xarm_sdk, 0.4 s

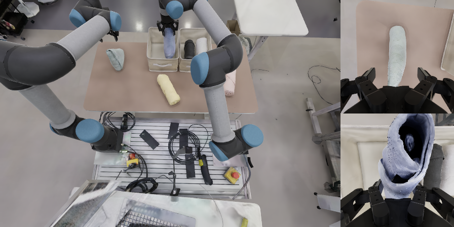R 682 31 203, 0 -9 -100, -1 -100 9, 56. L 586 407 226, 0 0 -100, 11 -99 0, 85. Camera -187 5 1000, 35 0 -94, 3 -100 1
right.set_servo_cartesian([682.1, 31.1, 202.8, 174.9, 0.1, -0.4])
right.set_gripper_position(559)
left.set_servo_cartesian([586.0, 407.3, 226.1, -179.8, -0.1, 6.2])
left.set_gripper_position(849)

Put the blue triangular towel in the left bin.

right.set_servo_cartesian([680.5, 32.5, 168.1, 174.9, 0.0, -0.4])
right.set_gripper_position(169)
left.set_servo_cartesian([586.0, 407.2, 226.3, -179.8, -0.2, 6.2])
left.set_gripper_position(850)
